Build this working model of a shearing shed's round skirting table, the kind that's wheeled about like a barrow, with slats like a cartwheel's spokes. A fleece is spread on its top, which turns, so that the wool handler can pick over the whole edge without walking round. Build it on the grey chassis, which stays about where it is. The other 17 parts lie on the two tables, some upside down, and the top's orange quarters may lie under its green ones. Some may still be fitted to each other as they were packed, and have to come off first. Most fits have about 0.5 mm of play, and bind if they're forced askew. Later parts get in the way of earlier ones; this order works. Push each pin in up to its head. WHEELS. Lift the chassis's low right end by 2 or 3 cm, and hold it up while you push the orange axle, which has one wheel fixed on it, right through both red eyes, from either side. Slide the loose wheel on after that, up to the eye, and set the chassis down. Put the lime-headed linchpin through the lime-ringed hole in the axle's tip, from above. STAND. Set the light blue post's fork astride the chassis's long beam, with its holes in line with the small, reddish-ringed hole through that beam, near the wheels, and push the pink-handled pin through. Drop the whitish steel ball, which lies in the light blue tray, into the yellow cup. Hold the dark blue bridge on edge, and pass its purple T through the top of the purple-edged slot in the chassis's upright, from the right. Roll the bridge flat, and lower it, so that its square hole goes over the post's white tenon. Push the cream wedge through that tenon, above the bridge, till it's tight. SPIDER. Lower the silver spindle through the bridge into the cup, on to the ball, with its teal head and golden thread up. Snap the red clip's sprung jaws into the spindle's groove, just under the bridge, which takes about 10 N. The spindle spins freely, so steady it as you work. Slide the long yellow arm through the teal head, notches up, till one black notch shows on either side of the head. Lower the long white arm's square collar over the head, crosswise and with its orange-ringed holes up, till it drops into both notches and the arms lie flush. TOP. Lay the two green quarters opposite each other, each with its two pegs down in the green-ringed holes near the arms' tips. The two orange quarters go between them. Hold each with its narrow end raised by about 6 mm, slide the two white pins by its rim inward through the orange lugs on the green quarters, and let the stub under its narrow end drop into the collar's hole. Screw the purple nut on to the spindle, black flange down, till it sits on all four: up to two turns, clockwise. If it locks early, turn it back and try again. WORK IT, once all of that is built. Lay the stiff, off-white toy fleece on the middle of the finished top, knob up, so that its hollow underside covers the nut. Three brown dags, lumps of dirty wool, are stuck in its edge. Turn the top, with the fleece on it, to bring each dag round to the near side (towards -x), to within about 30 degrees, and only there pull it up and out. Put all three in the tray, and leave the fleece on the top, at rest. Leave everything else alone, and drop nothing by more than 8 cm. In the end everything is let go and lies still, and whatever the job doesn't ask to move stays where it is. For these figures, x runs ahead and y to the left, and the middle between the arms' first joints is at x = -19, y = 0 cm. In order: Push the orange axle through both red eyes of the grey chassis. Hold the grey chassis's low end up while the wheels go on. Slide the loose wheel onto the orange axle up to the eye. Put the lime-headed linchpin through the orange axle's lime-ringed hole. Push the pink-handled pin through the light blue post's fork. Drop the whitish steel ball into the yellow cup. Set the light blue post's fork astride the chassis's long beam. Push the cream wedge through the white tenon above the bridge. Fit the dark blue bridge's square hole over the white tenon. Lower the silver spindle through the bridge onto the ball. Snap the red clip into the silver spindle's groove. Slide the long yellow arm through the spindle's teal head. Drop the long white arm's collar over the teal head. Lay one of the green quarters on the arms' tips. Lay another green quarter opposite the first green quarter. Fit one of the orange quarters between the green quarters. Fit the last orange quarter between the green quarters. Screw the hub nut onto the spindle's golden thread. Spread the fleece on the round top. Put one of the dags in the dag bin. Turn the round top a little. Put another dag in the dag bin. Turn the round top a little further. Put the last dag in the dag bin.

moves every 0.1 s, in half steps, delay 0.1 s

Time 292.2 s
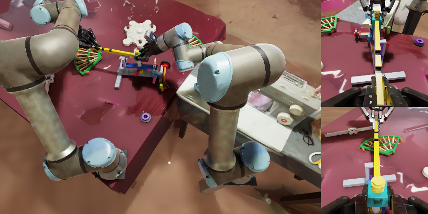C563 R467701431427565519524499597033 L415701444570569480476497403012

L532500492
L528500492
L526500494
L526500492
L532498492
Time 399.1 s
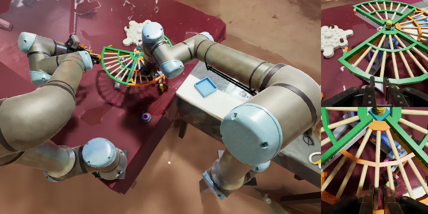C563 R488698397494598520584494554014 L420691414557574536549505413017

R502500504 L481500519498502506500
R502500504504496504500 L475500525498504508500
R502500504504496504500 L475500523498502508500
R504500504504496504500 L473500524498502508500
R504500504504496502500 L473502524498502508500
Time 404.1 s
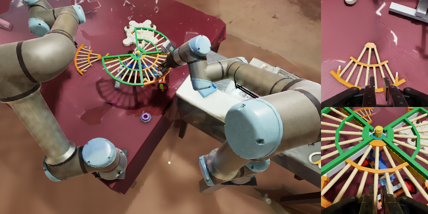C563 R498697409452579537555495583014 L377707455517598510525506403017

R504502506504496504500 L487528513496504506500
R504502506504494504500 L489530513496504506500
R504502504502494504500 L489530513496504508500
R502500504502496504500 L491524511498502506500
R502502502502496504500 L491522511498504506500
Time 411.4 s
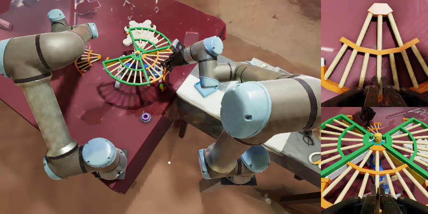C563 R501697414437570534542495590008 L368743463500600501515501401007

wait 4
L500496500
L500494500
L500482500
L500470502
L500466504
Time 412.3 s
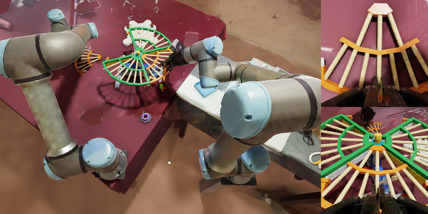C563 R501697414437570534542495590008 L368742463500600500515500401007

L500466504
L500466502
L500460502
L500460502
L498462504
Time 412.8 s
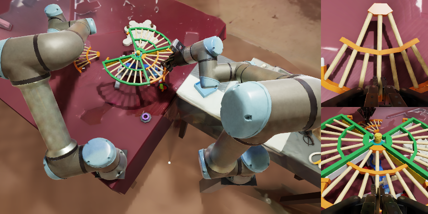C563 R501697414437570534542495590008 L368735463500600500515500401007

L498462504
L500462504
L500470502
L500482502
L498492504
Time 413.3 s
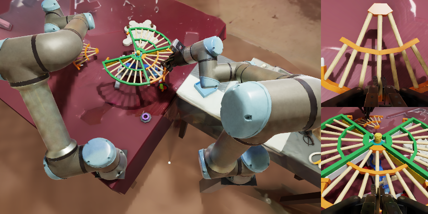C563 R501697414437570534542495590008 L368729463500600500515500401007

L498492504
L498494504
hold
hold
L528478500502508498493
L602428498502526498493
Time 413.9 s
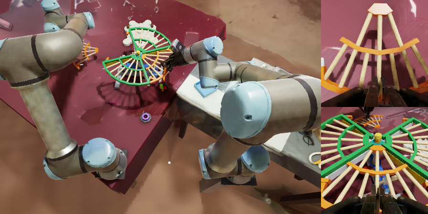C563 R501697414437570534542495590008 L368728463500600501515501401007

L695368484504550496493
L760328459504570496493
L678382461504550496493
L667392444504548496493
L646408433504544496493
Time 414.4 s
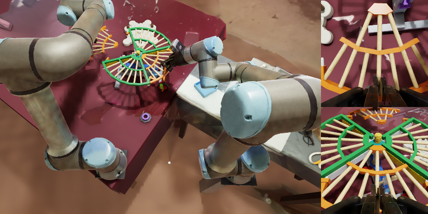C563 R501697414437570534542495590008 L407701458504600503479504402007

L654404427504548496493
L570456462502524498493
L519492491500506498493
hold
hold
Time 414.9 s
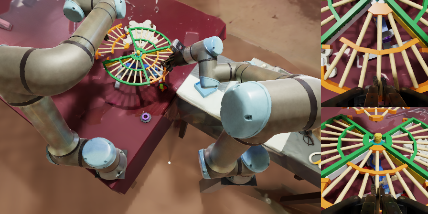C563 R501697414437570534542495590008 L427688448506600504458506409007

hold
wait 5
L502504502498500502493
L504508502498502504493
L504506502
L504506502
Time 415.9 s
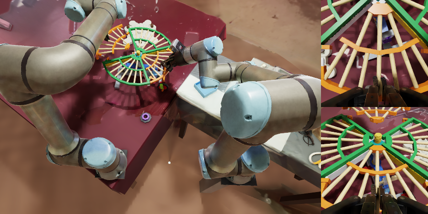C563 R501697414437570534542495590008 L427689449506600503458505409007

L504508502
L506510502500502502493
L506510500
L506508500498502504493
L504508502
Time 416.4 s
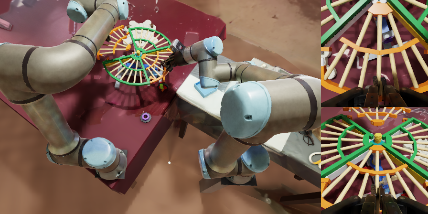C563 R501697414437570534542495590008 L429691449504600503457505410007

L504506502
L502504502
L504504500500502502493
L502506500
L502508500
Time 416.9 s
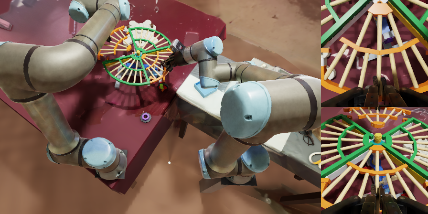C563 R501697414437570534542495590008 L429692449503600502456503410007

L500506500
L502508500
L502506498
L502506498
L500506498
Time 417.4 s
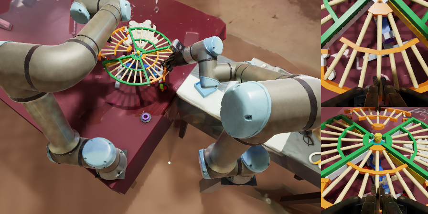C563 R501697414437570534542495590008 L430693450503600502456503410007

L500506500
L500506500
L500506498
L500504498
hold
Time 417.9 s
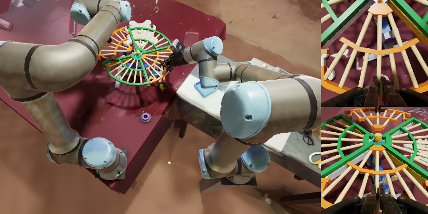C563 R501697414437570534542495590008 L430694450503600502456503410007

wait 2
L502500500
L502500498
L504502498
L504502498
L506500498
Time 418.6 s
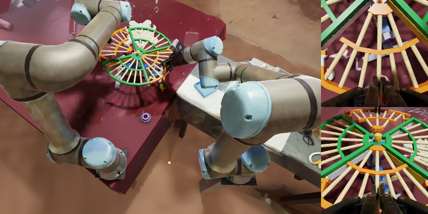C563 R501697414437570534542495590008 L430695449503600502456503410007

L506498498
L506498496
L506498498
L506498498
L506498498
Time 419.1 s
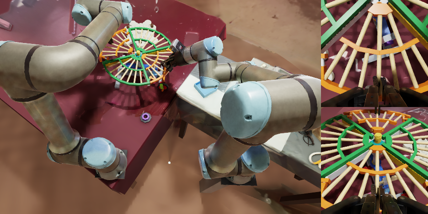C563 R501697414437570534542495590008 L431695449503600502456503410007

L504498498
L504498498
L504498498
L506498498
L506498498
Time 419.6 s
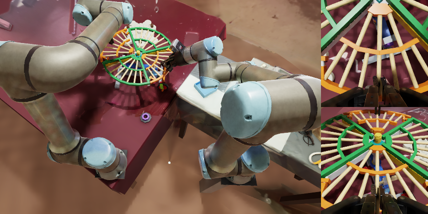C563 R501697414437570534542495590008 L432695448503600502456503410007

L506500498
L504500498
hold
L504498498
L506498498
L506500498
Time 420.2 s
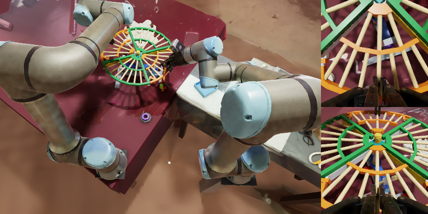C563 R501697414437570534542495590008 L433695448503600502456503410007

L504500498
hold
L504500498
hold
hold
hold
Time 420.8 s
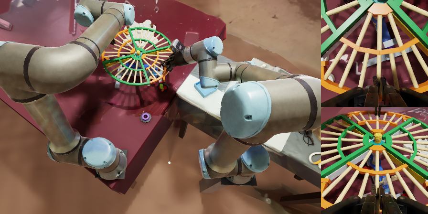C563 R501697414437570534542495590008 L434695447502600502456503410007

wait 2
L502498500500500502493
hold
L500498500502500504493
L500498500502500504493
L500498500504500506493
L500498500502500506493
L500498500502500506493
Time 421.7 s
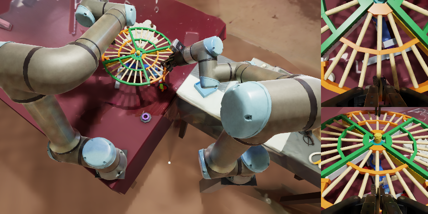C563 R501697414437570534542495590008 L434695447500600504456503410007

hold
hold
hold
hold
L500498500502500502514
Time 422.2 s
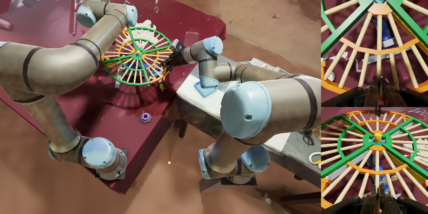C563 R501697414437570534542495590008 L434694447498600504456503410007

L500498500502500502509
L500498500502500502509
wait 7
L500496500
L500490500
L500478498
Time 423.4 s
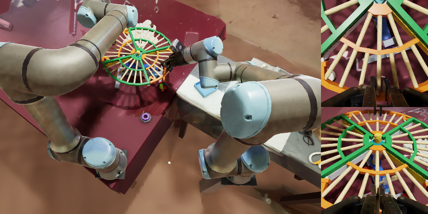C563 R501697414437570534542495590008 L434694447497600505456503410016

L502468500
L502468500
L502468500
L500468498
L502464500
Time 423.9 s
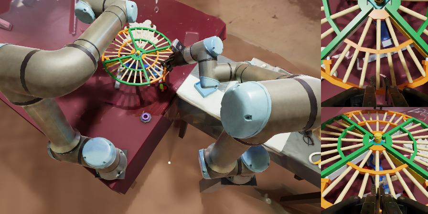C563 R501697414437570534542495590008 L434688447497600505456503410016

L502474500
L502476500
L500480500
L500482500
L500492500
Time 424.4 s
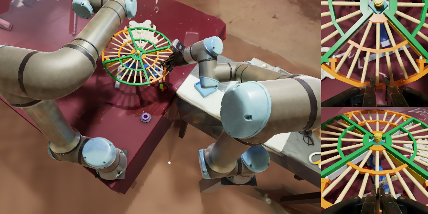C563 R501697414437570534542495590008 L435682447497600505456503410016

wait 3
L508498496
L527494478500498498500
L557486451500494498500
L583482419498490496500
L602480392498488496500
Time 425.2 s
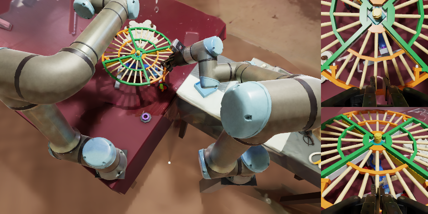C563 R501697414437570534542495590008 L441680441497600505458504409016

L608484367498486496500
L609490345500486496500
L600498332500484496500
L584508323498482496500
L566518322498482496500
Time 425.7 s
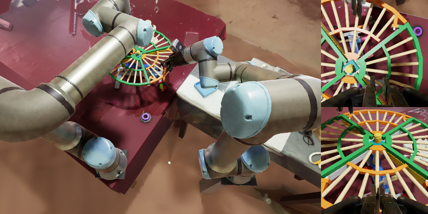C563 R501697414437570534542495590008 L466678405500600504470504405016

L548530327496482498500
L531540338498482498500
L515546353496482498500
L504550372498484498500
L498550394498488498500
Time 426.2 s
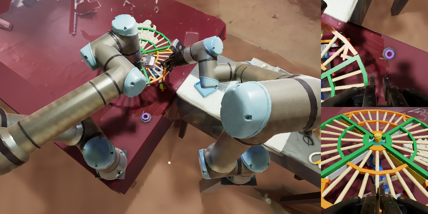C563 R501697414437570534542495590008 L472685373501600502482502402016

L493546416498490500500
L490536440498492500500
L494524464498494500500
L497512484
L500504494
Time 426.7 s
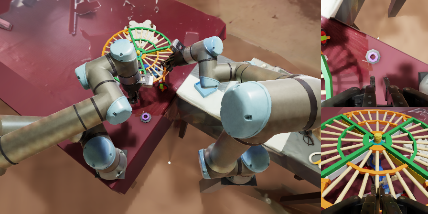C563 R501697414437570534542495590008 L471693358501600501489501401016

hold
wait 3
L506516504498496500500
L521554511498482500500
L535602520498466500500
L537640518498454500500
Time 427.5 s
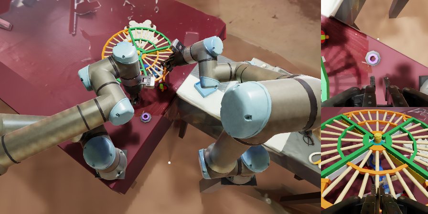C563 R501697414437570534542495590008 L474699358502600500495501400016

L529648512498452500500
L514632503498456500500
L504588500498470500500
L500542498498486500500
L500510500
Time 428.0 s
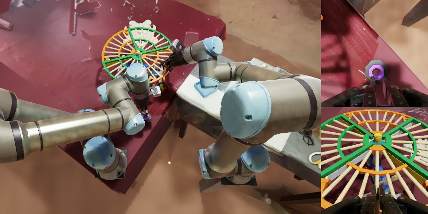C563 R501697414437570534542495590008 L478726360501600499526499403016

hold
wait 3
L500506500500498500506
L500512500500498500505
L500522500500498500521
L500528502500498502515
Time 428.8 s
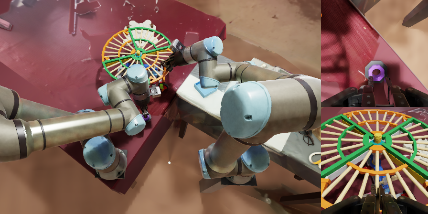C563 R501697414437570534542495590008 L478728360502600499528499404022

L500532502500498502515
L500534502500498502519
L500534500500498500516
L500534500500498502516
L500524500500498502505
